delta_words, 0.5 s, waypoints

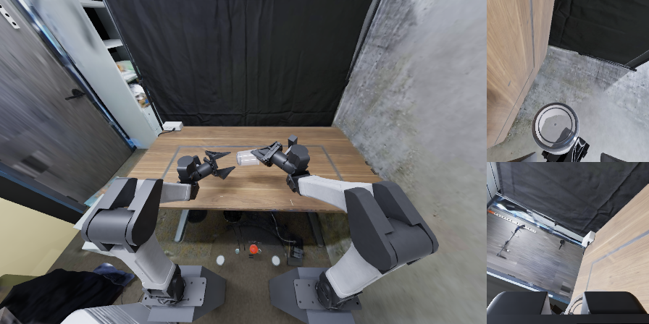R 39 412 442, -67 -2 74, 30 91 30, 4. L -62 439 422, 76 3 65, -23 -92 31, 73. Camera 642, -1 73 69, 100 1 0

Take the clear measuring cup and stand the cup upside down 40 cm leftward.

R right 3 up 7 near 2 tipaway 2 tipleft 1 close 4 L down 10 away 6 tipnear 2 ccw 1 tipright 1
